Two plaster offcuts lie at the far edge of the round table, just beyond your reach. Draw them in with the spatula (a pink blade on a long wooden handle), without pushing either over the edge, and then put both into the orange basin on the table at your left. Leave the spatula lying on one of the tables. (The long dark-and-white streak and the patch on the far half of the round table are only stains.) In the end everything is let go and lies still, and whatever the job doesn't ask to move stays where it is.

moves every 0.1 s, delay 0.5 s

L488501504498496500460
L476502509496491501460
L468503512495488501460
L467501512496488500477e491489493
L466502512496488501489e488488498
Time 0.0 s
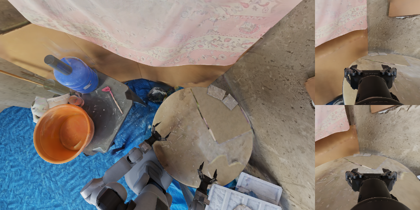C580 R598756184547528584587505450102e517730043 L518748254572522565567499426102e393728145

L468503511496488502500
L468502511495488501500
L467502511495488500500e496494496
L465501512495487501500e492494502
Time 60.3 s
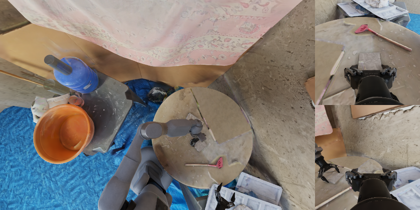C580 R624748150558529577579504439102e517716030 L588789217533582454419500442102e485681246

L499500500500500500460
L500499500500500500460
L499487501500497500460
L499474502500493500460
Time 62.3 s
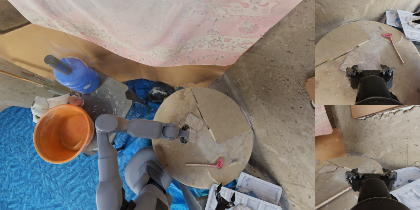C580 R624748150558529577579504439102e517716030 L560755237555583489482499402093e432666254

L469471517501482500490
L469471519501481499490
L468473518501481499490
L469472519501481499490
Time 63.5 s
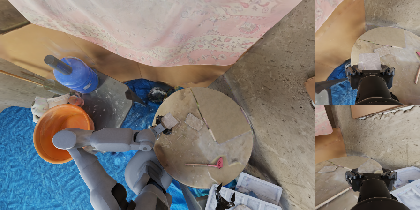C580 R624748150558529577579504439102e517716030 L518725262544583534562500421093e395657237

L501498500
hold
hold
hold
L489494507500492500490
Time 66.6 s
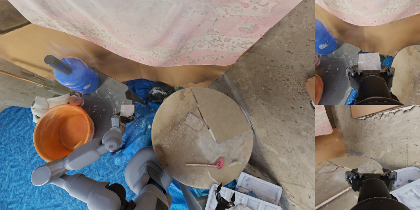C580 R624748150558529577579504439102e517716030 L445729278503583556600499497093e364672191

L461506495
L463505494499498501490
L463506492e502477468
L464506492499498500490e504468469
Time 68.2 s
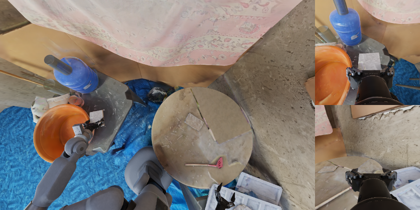C580 R624748150558529577579504439102e517716030 L389735267493583556599498515093e367643143

L473503490498498501490
L478503492
L482503493e506486505
L480502492e507483507
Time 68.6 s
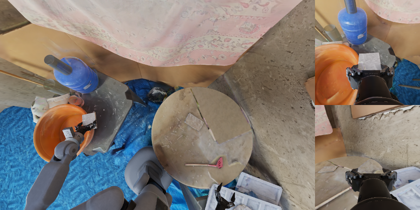C580 R624748150558529577579504439102e517716030 L375736263492583556599498517093e372633139

L482502493
L486502494500498501490
L488501495
L491501496e504490506
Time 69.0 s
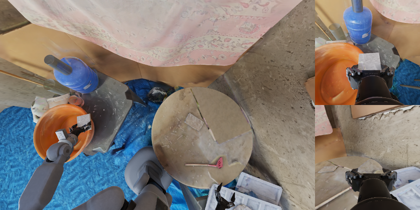C580 R624748150558529577579504439102e517716030 L366737260491583555598498518093e375625141

L491502497e504489508
L490503495
L491502495
L494501497
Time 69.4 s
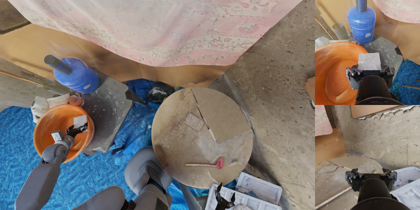C580 R624748150558529577579504439102e517716030 L360737258490583555598499520093e376622142

L495500498
L497501498
L498501498
L498501498
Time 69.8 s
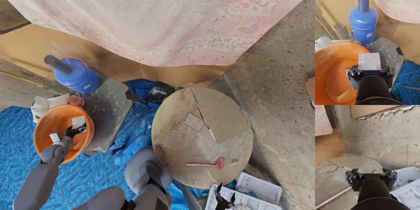C580 R624748150558529577579504439102e517716030 L358738257490583555598499520093e377620143

L498501498
L498501498
hold
hold
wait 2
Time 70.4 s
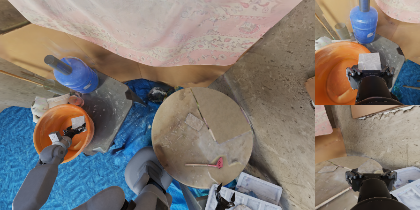C580 R624748150558529577579504439102e517716030 L357738257489583555598499520093e377620143

L488501497
L477501493500499500490
L466502491
L464502491500498500490
L464502492e499500505
L465502492500498500490e498500506
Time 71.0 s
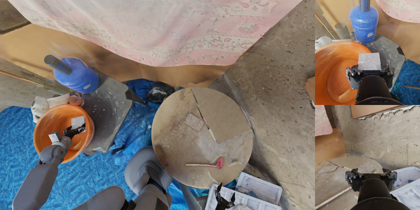C580 R624748150558529577579504439102e517716030 L356738257490583555598499520093e377619143

L464503490
L464502491500498500490
L465502492500497500490
L464502491
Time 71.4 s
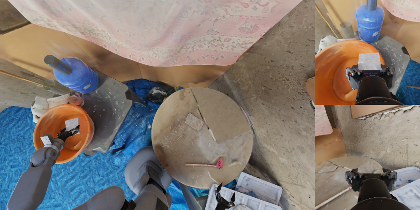C580 R624748150558529577579504439102e517716030 L344739253489583555598499521093e377620143

L466503491
L464504491501498500490
L464506492
L465506491500498501490
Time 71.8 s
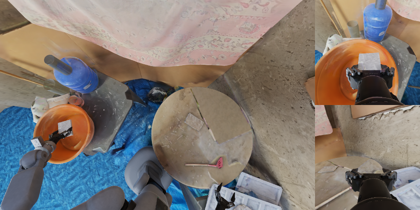C580 R624748150558529577579504439102e517716030 L332740249488583554597499523093e376621145

L469512493500497501490
L473518494
L481527495
L485530497
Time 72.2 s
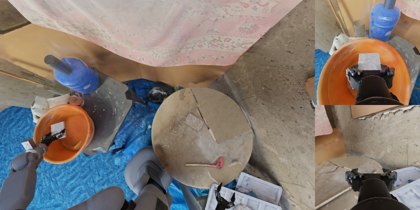C580 R624748150558529577579504439102e517716030 L317741245487583554597499524093e373625146

L494535499
L498536501
L499534501
L499534501
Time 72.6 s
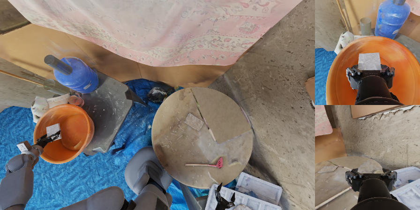C580 R624748150558529577579504439102e517716030 L306747242485583554596500527093e370631149

L499536500
L501535500
L500534501
L500535502
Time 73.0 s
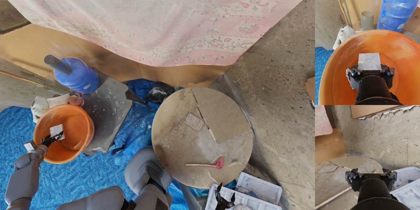C580 R624748150558529577579504439102e517716030 L303761241485583554596499527093e366641151

L500534501
L499530501
L498526501
L499522501
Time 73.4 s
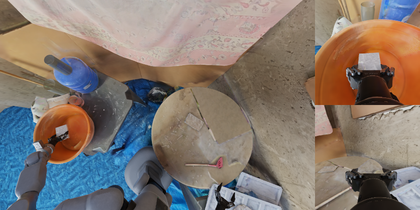C580 R624748150558529577579504439102e517716030 L303775241485583554596499527093e363650154

L500517501
L500513501
L500510502
L500509502
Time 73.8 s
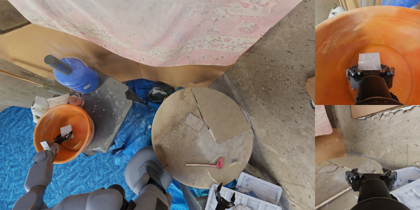C580 R624748150558529577579504439102e517716030 L303788241486583554596499527093e362660156

L500508502
L501508503
L501508503
L502508503
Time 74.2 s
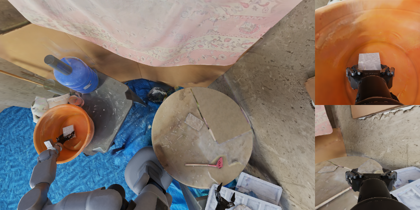C580 R624748150558529577579504439102e517716030 L303794241485583554596499527093e361666157

L501505502
L501502502
L501500502
L502500502
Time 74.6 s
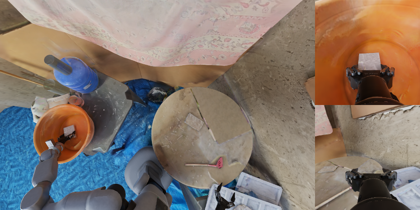C580 R624748150558529577579504439102e517716030 L302797241485583554596500527093e361668158

L502500502
L502500502
L501500502
hold
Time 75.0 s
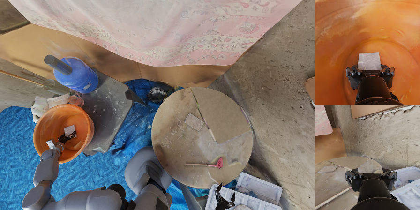C580 R624748150558529577579504439102e517716030 L302799241485583554596500527093e361670158

hold
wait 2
L500500500500500500514
L500500500500500500510
L500500500500500500508
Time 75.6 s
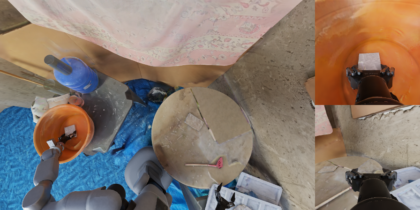C580 R624748150558529577579504439102e517716030 L303799241485583554596499527093e361670159

hold
hold
hold
hold
L500488500
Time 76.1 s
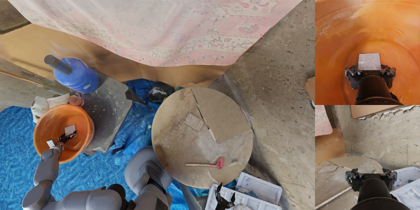C580 R624748150558529577579504439102e517716030 L303799241485583554596499527100e361670159

L500476500
L499460498
L501451498
L501445499
L504446500
L511447502
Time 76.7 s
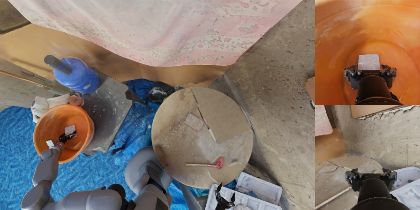C580 R624748150558529577579504439102e517716030 L303796242485583554596499527101e361667158

L518448504
L531456507502502500500
L541462508503502500500
L549469509502502500500
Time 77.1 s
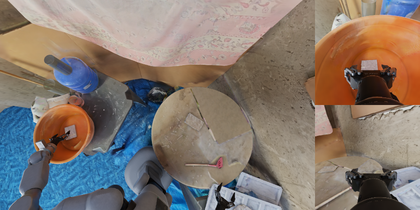C580 R624748150558529577579504439102e517716030 L302779242485583554596500528101e362654155

L552471511502503500500
L554472511502503499500
L552472510502503500500
L551471511503503500500
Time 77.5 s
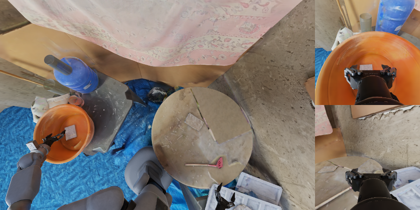C580 R624748150558529577579504439102e517716030 L309756243484582556596500527101e368636148

L551472510503502500500
L551472509502502501500
L552472510502503500500
L552472510502503500500
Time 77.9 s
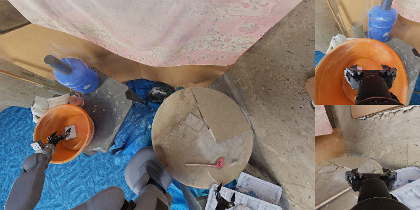C580 R624748150558529577579504439102e517716030 L328743248485579559597499525101e375625141

L550472509502503501500
L551472509502503501500
L550472509502502501500e520480496
L550472509502503501500e520480498
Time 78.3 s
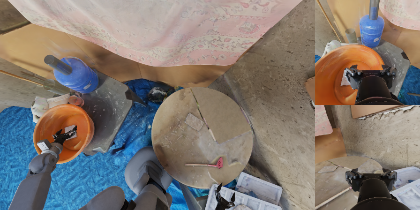C580 R624748150558529577579504439102e517716030 L347730253486577563597499523101e382618135

L550472509502503501500
L529484505
L511497500
L500501498
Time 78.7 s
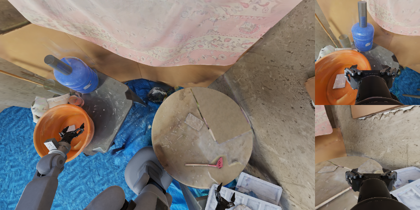C580 R624748150558529577579504439102e517716030 L365718257486574566598499521101e389612131

L500501498
L500501498
hold
hold
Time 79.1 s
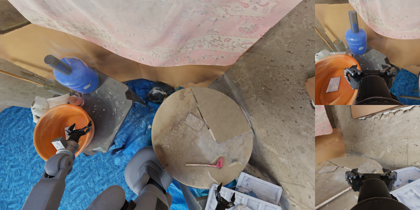C580 R624748150558529577579504439102e517716030 L380709261488572568598499519101e394607131

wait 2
L511503503500504500500
L522506507500508500500
L533508511501511499500
L536507513501511499500
L536507512500511499500
L535507512501512500500
L535507512501512500500
L536507511500511499500
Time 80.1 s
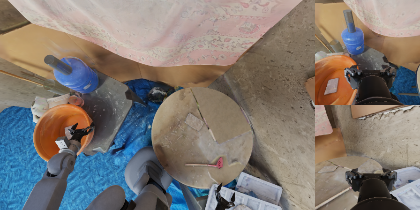C580 R624748150558529577579504439102e517716030 L386711262492572569599500512101e393607132

L535507511501511499500
L536508510501512500500
L535508509500511499500
L536507509500512499500
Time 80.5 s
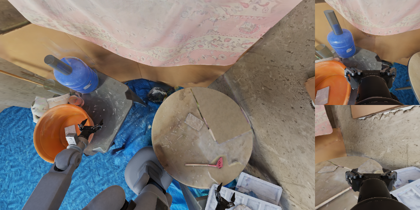C580 R624748150558529577579504439102e517716030 L399714267503572569600500496101e388608138

L535507509501512500500
L534507508501511500500
L534508506500511500500
L535509505500512500500
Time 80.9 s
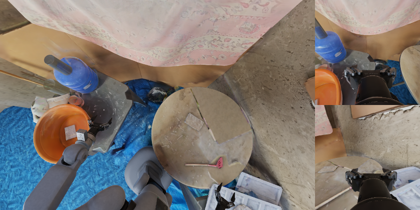C580 R624748150558529577579504439102e517716030 L413718271514572568598499480101e383611146

L534508505501512499500
L534508504501511499500
L535509503500510500500
L535509502500509500500
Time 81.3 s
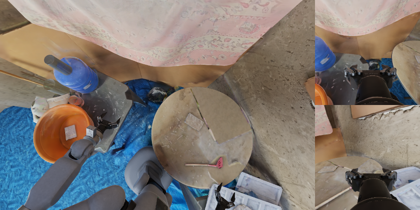C580 R624748150558529577579504439102e517716030 L428721274526571565593499464101e378613156

L534509500500509500500
L534509499501510500500
L533509499501510500500
L534510498500509499500
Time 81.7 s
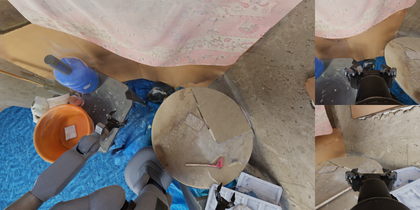C580 R624748150558529577579504439102e517716030 L442725275536571560586499450101e375616167

L534510496500509500500e501509530
L533510495500509500500e502509530
L534510495500509500500
L534510495500509500500
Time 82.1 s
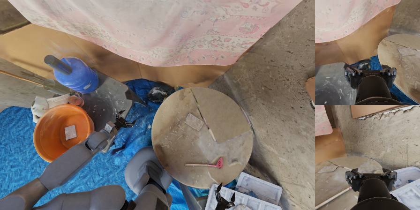C580 R624748150558529577579504439102e517716030 L456729274544571555579500438101e373621178

L533509494500509499500
L532510495501509499500
L533511495501509500500
L533511495500508500500
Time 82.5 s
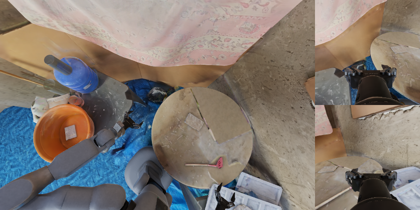C580 R624748150558529577579504439102e517716030 L469734272551571549570499428101e373625190

L533510496500508500500
L534511497500509500500
L533510497500509499500
L532510498500510500500
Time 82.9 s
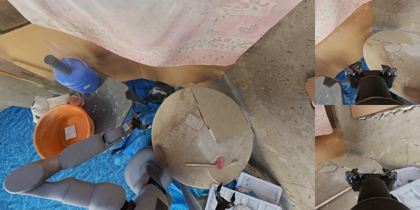C580 R624748150558529577579504439102e517716030 L483739270557571542560499420101e373633201

L533511498500511501500
L534510499501511501500
L533511499501512501500
L533511499500513501500
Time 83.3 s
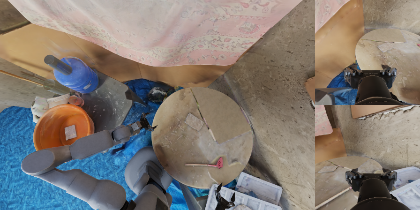C580 R624748150558529577579504439102e517716030 L497743267561571534549499413101e376645213

L532510501500512502500
L533509503500512502500
L535509502500513501500
L534510504501512502500
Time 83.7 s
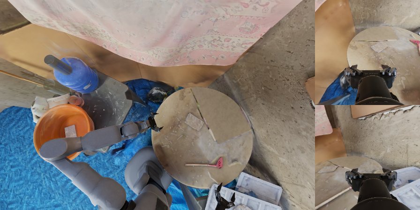C580 R624748150558529577579504439102e517716030 L510749265565573524534501406101e380659223

L533510503501512502500
L533511501500512502500
L532513503499512502500
L532512503500512502500
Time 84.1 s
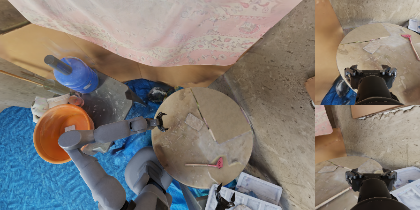C580 R624748150558529577579504439102e517716030 L523754263565575510514501401101e389674232

L532513504500512503500
L533512502500513503500
L533512504500513502500e545500517
L531513505500512502500e546497515
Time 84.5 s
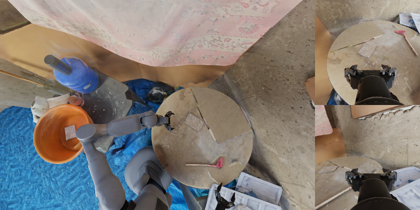C580 R624748150558529577579504439102e517716030 L537759262564577498495502400101e402686239

L530514506501512503500
L531514504501512503500
L532513504500512503500
L531514505500512503500
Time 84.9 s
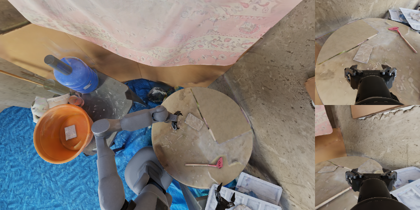C580 R624748150558529577579504439102e517716030 L550764261559579486475501403101e420692246

L518508507501506502500
L514509507501503502500
L515512505500504501500
L519511500500505501500
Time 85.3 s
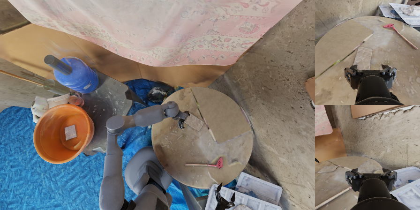C580 R624748150558529577579504439102e517716030 L563770261553581475456501410101e439692251

L509507504
L508505505
L508506503
L508507500
